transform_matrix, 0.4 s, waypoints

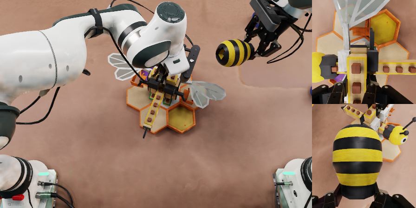R 384 -284 300, -22 42 -88, 95 30 -9, 57. L 341 -3 202, 0 3 -100, -94 35 1, 32. Camera -89 19 1042, 36 1 -93, 0 -100 -2
right matrix: -0.227 0.949 -0.217 0.384 0.855 0.301 0.422 -0.284 0.466 -0.090 -0.880 0.300; gripper: 0.057
left matrix: -0.351 -0.936 0.003 0.341 -0.936 0.351 0.026 -0.003 -0.025 0.006 -1.000 0.202; gripper: 0.032

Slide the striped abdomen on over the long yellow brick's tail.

right matrix: -0.227 0.949 -0.218 0.384 0.855 0.301 0.422 -0.284 0.466 -0.090 -0.880 0.300; gripper: 0.017
left matrix: -0.106 -0.994 0.004 0.338 -0.994 0.106 0.001 -0.012 -0.001 -0.004 -1.000 0.206; gripper: 0.000
